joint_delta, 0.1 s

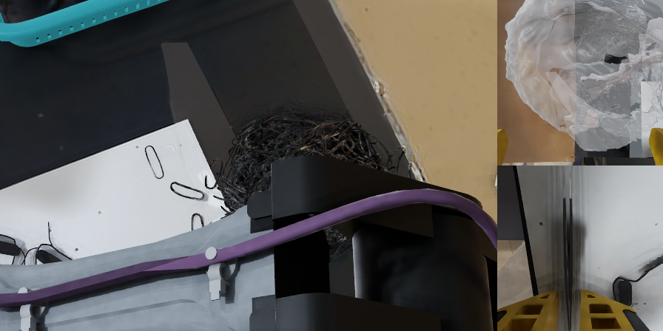R joints 68 126 97 -62 0 -22, 151 80 21, -1 -2 -100, 100 2 -1, 11. L joints 12 76 98 -83 6 10, 275 347 309, 50 0 -87, 1 -100 0, 93. Camera -61 -3 889, 36 -15 -92, -38 -92 0

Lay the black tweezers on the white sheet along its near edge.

R501497503496504501510
